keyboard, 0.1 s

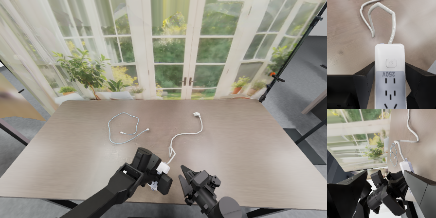R 79 541 191, -60 8 80, -3 99 -11, 72. L -7 626 225, 54 75 39, 76 -23 -60, 46. Camera 693, 1 70 72, 100 -1 0

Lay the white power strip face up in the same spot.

R> x1 L> f3 w1 e3 j3 x12
